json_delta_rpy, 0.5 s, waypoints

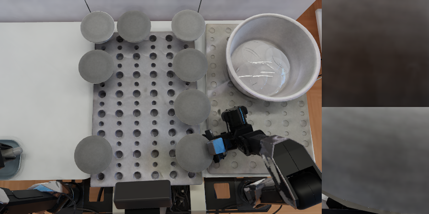R 141 -118 42, -23 91 -34, 96 26 5, 55. L 144 469 71, 0 -16 -99, 92 38 -6, 33. Camera 126 -9 868, 20 -1 -98, -2 -100 1

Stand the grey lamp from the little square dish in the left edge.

{"right": {"position": {"x": 6.3, "y": -35.9, "z": 13.0}, "rotation": {"roll": -0.4, "pitch": 0.8, "yaw": -0.2}, "grip": 0.59}, "left": {"position": {"x": 21.0, "y": -32.9, "z": 22.0}, "rotation": {"roll": 4.8, "pitch": -11.6, "yaw": -16.9}, "grip": 0.00}}
